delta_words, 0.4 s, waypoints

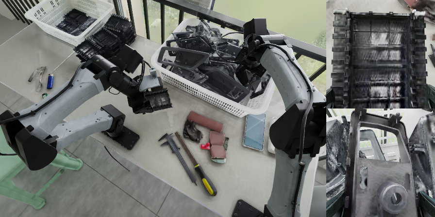R 357 561 498, 39 81 44, 76 0 -65, 73. L -60 582 345, 49 87 8, 26 -6 -96, 88. Camera 695, -1 88 47, 100 1 0

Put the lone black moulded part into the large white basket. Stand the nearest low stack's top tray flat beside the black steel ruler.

R right 1 up 3 tipaway 1 close 40 L right 25 down 37 near 28 tipnear 1 cw 12 close 41
